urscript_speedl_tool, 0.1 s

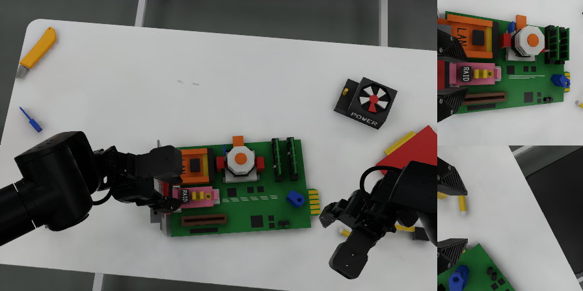R 250 1084 168, -9 100 -4, -84 -5 55, 61. L -89 1064 244, 48 88 3, 7 0 -100, 36. Camera 1158, 0 95 31, 100 0 0

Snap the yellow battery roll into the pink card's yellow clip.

speedl(in_tool([-0.006, -0.064, 0.010, 0.15, -0.23, -0.55]), a=5) # right
rq_move(102) # right
speedl(in_tool([0.000, 0.000, 0.000, 0.00, 0.00, 0.00]), a=5) # left
rq_move(165) # left
